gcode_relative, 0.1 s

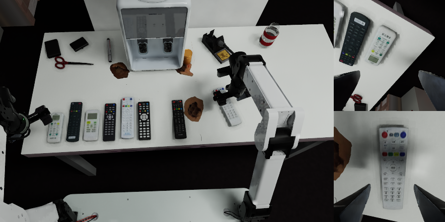R 412 -291 59, -3 -1 -100, 30 -95 0, 72. L 282 414 151, 27 10 -96, -49 87 -5, 87. Camera -3 -4 893, 41 -4 -91, -3 -100 3

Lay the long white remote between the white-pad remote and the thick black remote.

T1 G91 G1 X0.4 Y-0.2 Z-9.9 A0.0 B0.0 C0.0 S73.3
